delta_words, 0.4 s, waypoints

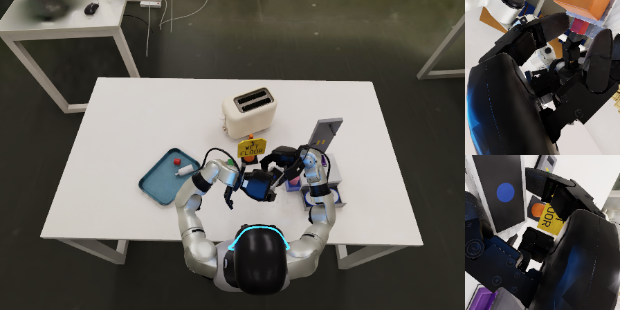R 140 864 406, -27 85 -46, -87 -2 49, 46, tips 3 56 133, 1 112 129, -40 45 61. L 103 840 359, 33 84 43, -78 -1 62, 32, tips -3 -67 131, -4 -105 134, -41 -42 56. Camera 1046, 0 87 50, 100 0 0

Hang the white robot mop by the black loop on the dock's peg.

R tipaway 0 close 46t500500500 L left 10 down 2 away 8 ccw 1 close 4t500502500i500501500
